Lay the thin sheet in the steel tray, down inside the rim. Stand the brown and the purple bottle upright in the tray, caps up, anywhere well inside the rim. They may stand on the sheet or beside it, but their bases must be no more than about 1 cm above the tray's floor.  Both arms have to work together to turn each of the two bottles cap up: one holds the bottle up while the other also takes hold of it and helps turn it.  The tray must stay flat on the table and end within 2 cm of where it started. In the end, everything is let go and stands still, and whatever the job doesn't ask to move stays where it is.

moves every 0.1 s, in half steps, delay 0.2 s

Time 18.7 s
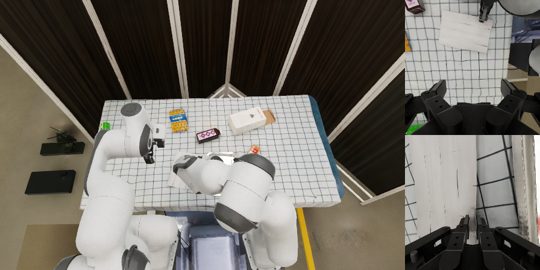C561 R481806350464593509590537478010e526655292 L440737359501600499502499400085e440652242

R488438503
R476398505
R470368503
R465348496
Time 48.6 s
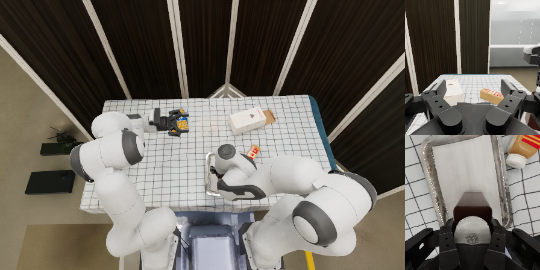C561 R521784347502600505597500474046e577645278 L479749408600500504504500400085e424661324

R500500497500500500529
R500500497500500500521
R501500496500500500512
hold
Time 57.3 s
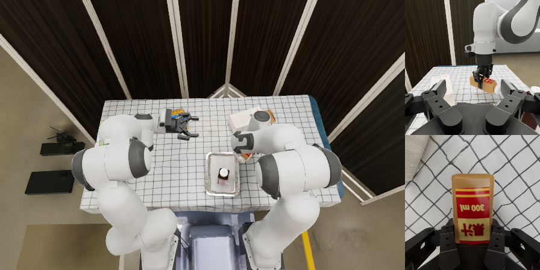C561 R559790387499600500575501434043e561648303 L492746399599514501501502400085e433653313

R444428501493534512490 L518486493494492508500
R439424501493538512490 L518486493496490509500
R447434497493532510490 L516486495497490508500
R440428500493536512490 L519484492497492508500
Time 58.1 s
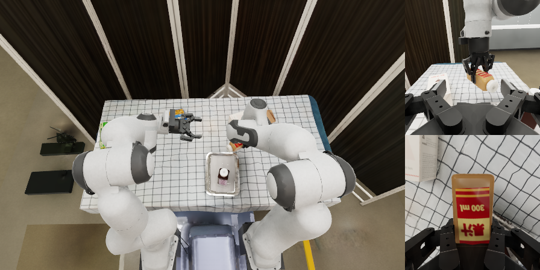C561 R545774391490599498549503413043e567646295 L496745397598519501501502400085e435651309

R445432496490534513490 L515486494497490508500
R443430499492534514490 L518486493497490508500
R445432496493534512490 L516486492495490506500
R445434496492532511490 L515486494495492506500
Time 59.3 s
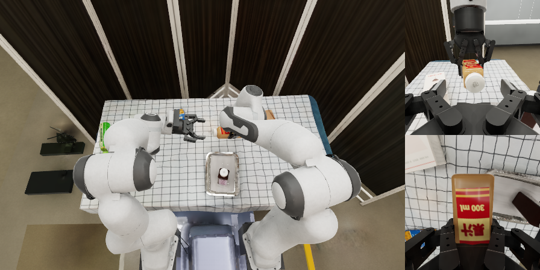C561 R528757395478598500512502401043e569645291 L500744394597524501501501400085e438649304

R477462488495512506490 L508488499496492505500
R478464486495510506490 L508488499496492505500
R484468485495508506490 L507490498496492505500
R486472485494506505490 L507490498498492503500
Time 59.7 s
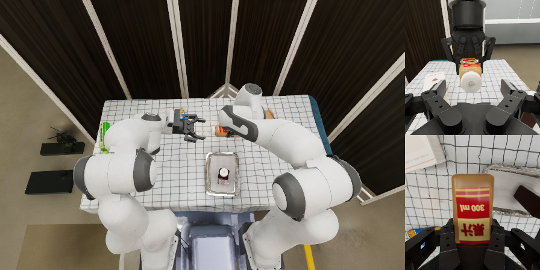C561 R526755396477597500507502400043e569645291 L500744394597524501501501400085e438649304

R489474484495504504490 L506490499498492503500
R489476484495504504490 L506490499498492503500
R489476484496504505490 L504490498498492503500
R492480487 L502492497499494502500
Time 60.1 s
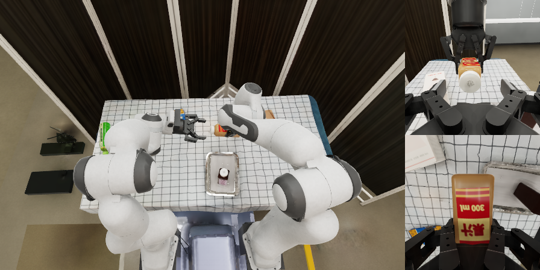C561 R525754396476597500506501400043e569645290 L501744394597525502502501400085e439648302

R497484490 L500494497
R502492494
R505500496
R504506498 L499502504
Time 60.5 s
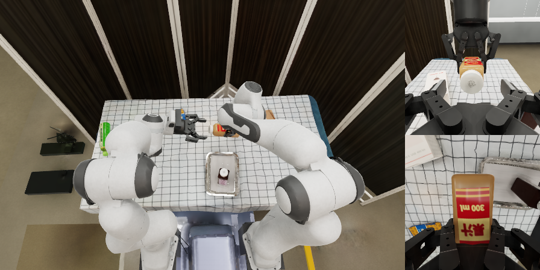C561 R524751394474597499504500400043e571645289 L502742393596526504505500400085e440647300

R502508497 L499502504
R501508498 L499502504
R501506498 L499502504
R502504501 L500502503
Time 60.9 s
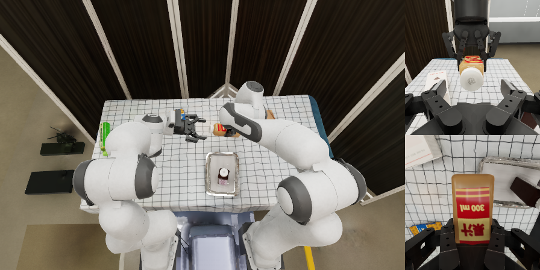C561 R524750394474596499504500400043e571645288 L501742393596526505505500400085e440647299

R503504502 L502502504
R502502504 L502502504
R502502504 L502502504
R502502504 L502502504
R502502504
R502502504 L500500503
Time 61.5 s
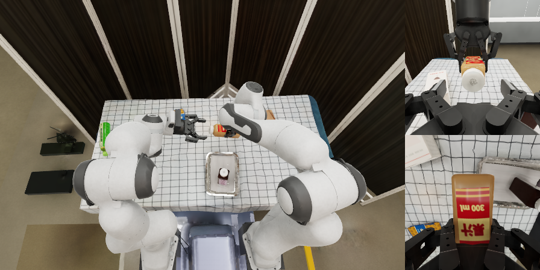C561 R524751394474597498504499400043e571645288 L501742393596526505505500400085e440647299

R500502503 L499498504
R500502503 L500498503
hold
hold
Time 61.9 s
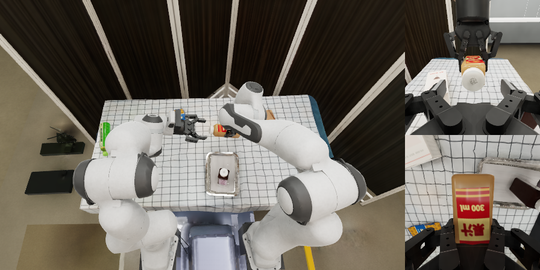C561 R524751394474597499504500400043e571645288 L501743394596526505505500400085e440647300

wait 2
L520510500
L542520501
L565526504
L582532507
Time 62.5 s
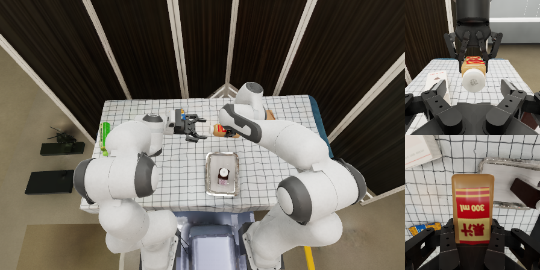C561 R524751394474597499504500400043e571645288 L503743394597525504505500400085e440648301

L577528508
L564524508
L538516509
L516510509
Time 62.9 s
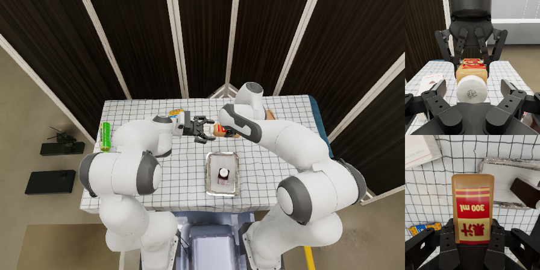C561 R524751394474597499504500400043e571645288 L513746393597525503504500400085e442649304

L503506510502498501460
L498504509502498501460
L500504507502498501460
L498502506500498503460
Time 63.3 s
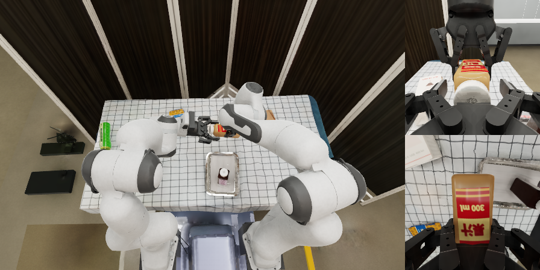C561 R524751394474597499504500400043e571645289 L517747394597525503503499400077e442650306

L499502504500498503460
L500502503500498500460
L500500500500498500460
L500500500500498500460
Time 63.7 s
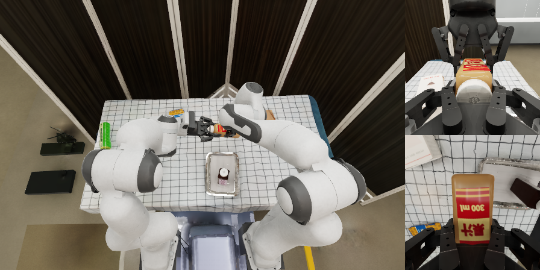C561 R524751394474597499504500400043e571645289 L517748394597525504504500400044e442650306

L500500500500498500460
L500500500500498500460
hold
hold
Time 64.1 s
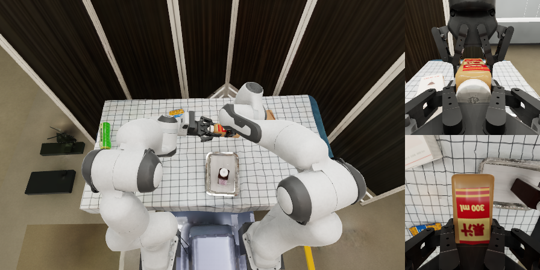C561 R525751394474597499504500400043e571645289 L517748395597525504504500400042e442650306

hold
hold
R496498499498500516490 L500496500500500517490
R494498498497500533490 L500492500499500534490
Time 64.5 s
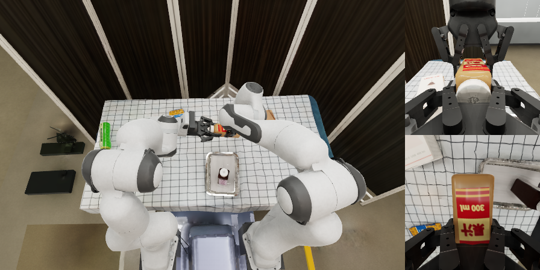C561 R525751394475597499504501400043e571645289 L517748395597525504504500400042e442649305

R491498498495500549490 L503488500497500550490
R491492496497502558490 L504482498498502559490
R489488494497502560490 L505478496499502562490
R488488493497502560490 L504478495497502560490
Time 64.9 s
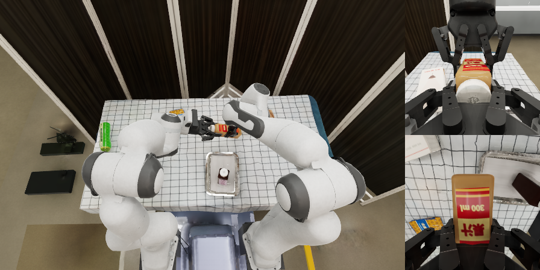C561 R525752395458591498505500400043e571645290 L517748395591541504505500400042e444648301

R485490494496500562490 L502482494497500560490
R484490495494500561490 L502484497497500560490
R484492498495498559490 L503486500497500560490
R484490501495498559490 L503486502497500560490
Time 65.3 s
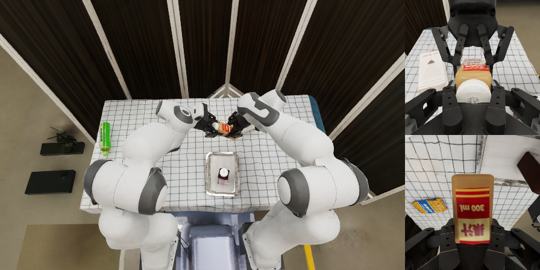C561 R524752394436577498504501400043e572645292 L519746395577563503504500400042e447646293

R485488504498498559490 L504486505498498559490
R485488506498498559490 L504488508500498560490
R487488508498498559490 L506490509500498560490
R488488509498498559490 L510492510500498560490
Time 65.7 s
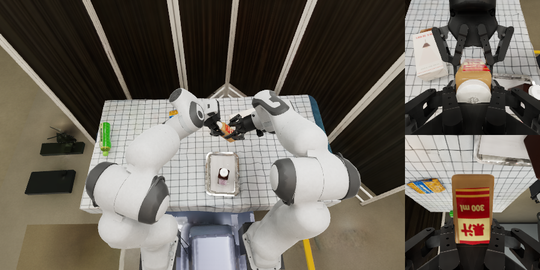C561 R523751393415552497503500400043e567647300 L520744394552585501503499400042e450646290

R490490510498498559490 L512494511498498559490
R493492512497498558490 L512498514497500558490
R493492512497498558490 L514500515497500558490
R494492515495498559490 L514502518497500558490
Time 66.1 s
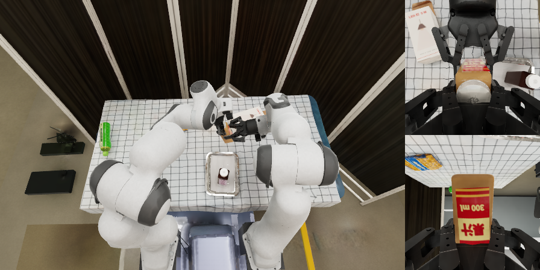C561 R522750392403525497503501400043e559652312 L521742393525597501504500400042e451646292

R496494515497498543490 L510504517497498543490
R498494516498498526490 L507504518498498526490
R496492515498498513490 L504500518500498513490
R494486515501498508490 L498494516501498508490
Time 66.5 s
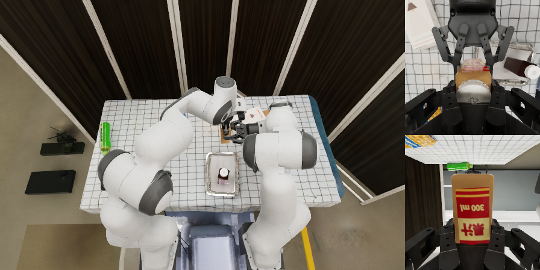C561 R522751392400503497503500400043e554658324 L523743393504600500504499400042e452648299

R492482511501498508490 L498490513501498508490
R491482508501498508490 L496490512501498508490
R494486508501498506490 L498494509501500506490
R496492505 L501500506
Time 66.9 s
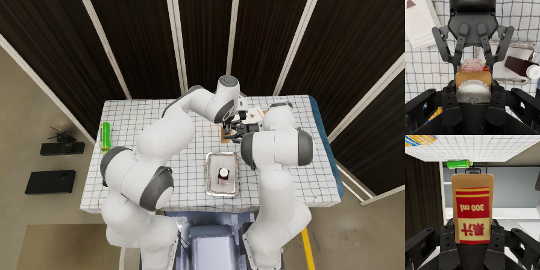C561 R522751393400502497503500400043e553660326 L523743394502600500504500400042e453649301

L502506504
L502506501
L500506500
R497498498 L500504500
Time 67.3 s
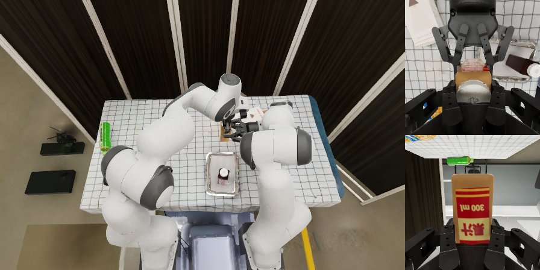C561 R521750394400500496504500400043e553661327 L523742395500600500505500400042e453649302

R497496498
R497496498
R497494498
R497496498
R497496498
R497496498
R498496496500498500540
R498496496500498500540
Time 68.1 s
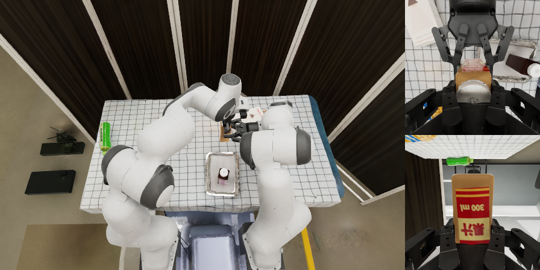C561 R521750394400500496504500400043e553661327 L523742395500600500504500400042e453649302

R498496496500500500540
R504506501500502497534 L498498503
R516514502499504494525 L490492507
R517514500498504496516 L486488509
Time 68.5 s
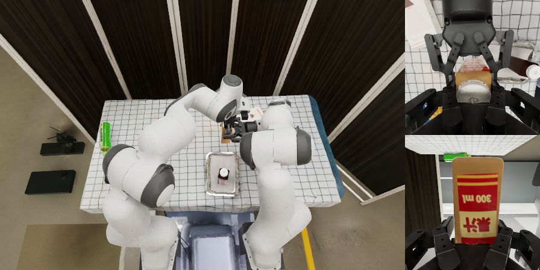C561 R519747394400498494506500400065e553661327 L525744394500600499503499400042e453650303

R517514500499504494507 L485488506
R514514501501504496500 L488490503
R511514498 L490492500
R505512496 L494494495
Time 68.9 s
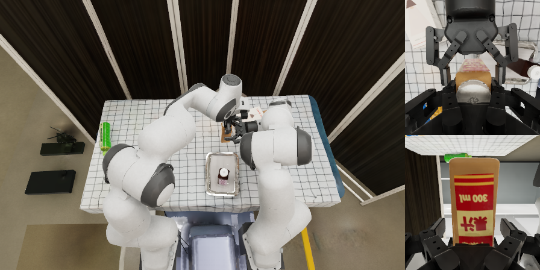C561 R520748394400499495505500400085e553661327 L524744395501600499504499400042e453650303

R501508496 L495496494
R498504499 L498498493
R498502499 L496500492
L496502492
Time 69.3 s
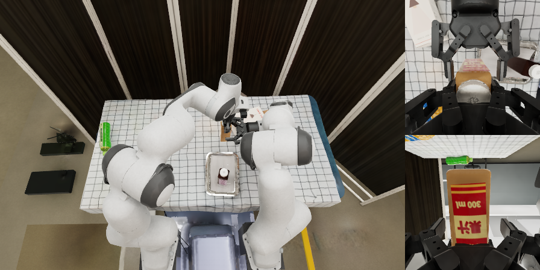C561 R521749394400500496504499400085e553661327 L524742396501600500505500400042e453649303

R527502501 L496504492
R558500503 L498504493
R585500507 L498504496
R603494510 L499510492499490502490
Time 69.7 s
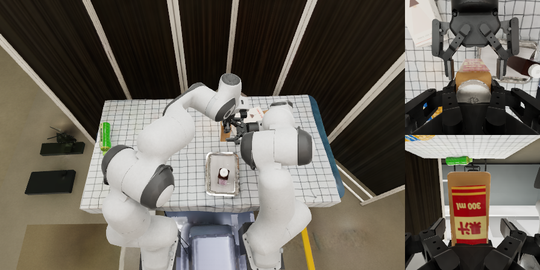C561 R522749394400500496504500400085e554661327 L523743395500600500504500400042e453649302

R607490511 L500518487499478502490
R600490510 L500524483499470502490
R596490510498494503500 L500528480499464502490
R591488509498494503500 L503530480502462501490
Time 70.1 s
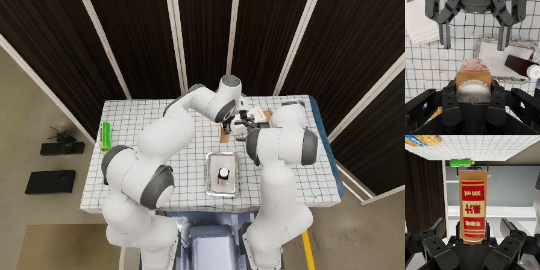C561 R537749394400501498502500400085e559662329 L523744394499600499509499400042e453649302

R588488509499494502500 L506528479503462500490
R591486509499494502500 L507528480503462500490
R594484508499492502500 L507528478503462500490
R590484508499492504500 L507526480501462498490
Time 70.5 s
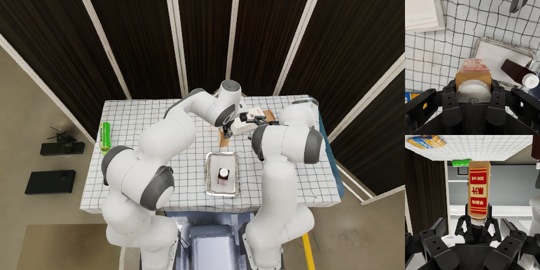C561 R551747395400501499501500400085e564664332 L522749391498600498526498403042e453649301

R562490507498492503500 L507530478501458498490
R535496507498494503500 L506534475500452500490
R511500506499492502500 L507538470500448500490
R499500504498492503500 L507540468500444500490
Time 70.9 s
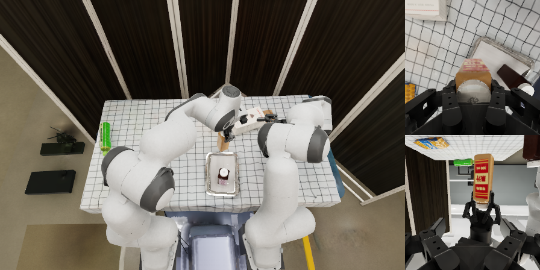C561 R564744395400501499501500400085e569666335 L522754387497600497546499411042e453649300

R498498503498492503500 L507540468501444498490
R496498502498492503500 L507540468501444498490
R498500503499494502500 L507540468501444498490
L507538468501444498490
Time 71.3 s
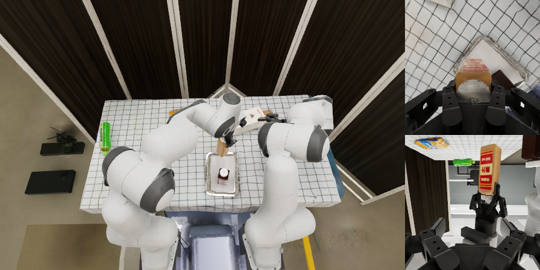C561 R564744396400500498502500400085e569667336 L521760382497600496564499424042e454649300

L507538468501442498490
L509538469500442497490
L509540469500442497490
L510542470500444497490
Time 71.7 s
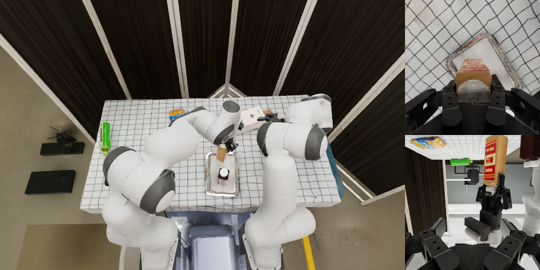C561 R563745396400500495505500400085e569669338 L521766378496600496582501443042e454649300

L511548478500454497490
L512550487500464497490
L515548494498474496490
L516546499498480496490
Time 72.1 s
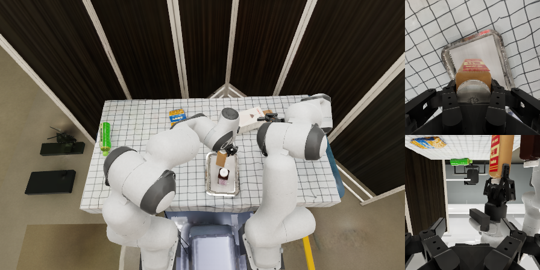C561 R563745396400500495505500400085e569669338 L520772373496600495593502464042e454649300

L516538505498486496490
L518534506500490497490
L518532509500494497490
L517530508
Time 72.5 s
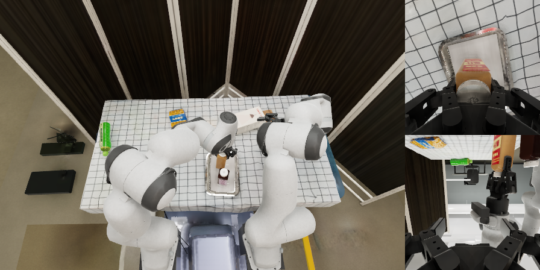C561 R563745396400500495505500400085e569669338 L520778372498600494596501473042e455649302

L518532506
L517532508
L517530508
L517524508
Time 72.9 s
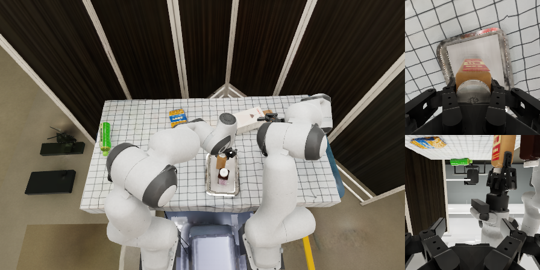C561 R563745396400500495505500400085e569669338 L520780372498600494596500473042e455650304

L517518508
L515514506
L515512506
L515510506
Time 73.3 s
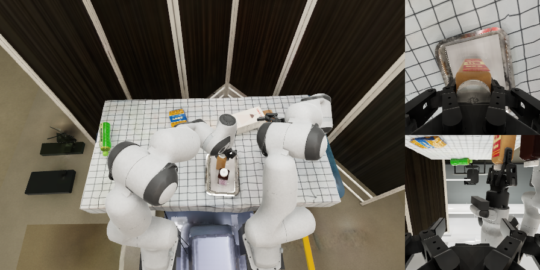C561 R563744396400500495505500400085e569669338 L520782372498600494596500473042e455651306

L514508505
L511504506
L507500508
L504498505
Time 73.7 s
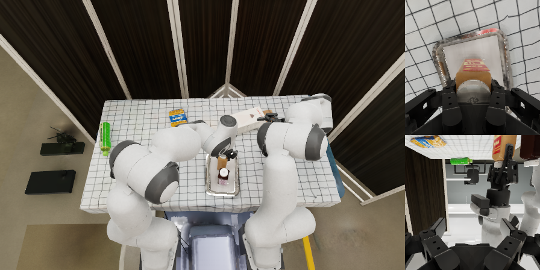C561 R563744396400499495505500400085e569669337 L522783372499600494597500474042e456651307

hold
hold
L497498498
L497498498
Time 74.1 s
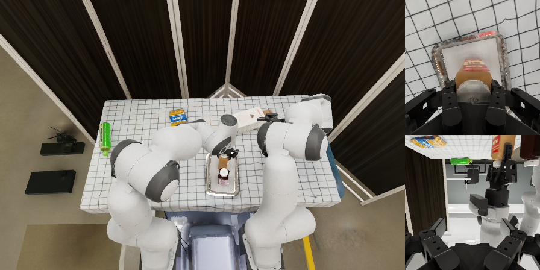C561 R563744396400499495505500400085e569669337 L523783373499600494597499475042e456652308

L497498498
L497498498
L497498498
L497498498
L497498498
L497498498
L497498498499500502532
L497498498499500502532
L498498499502500501532
L498498499502500501525
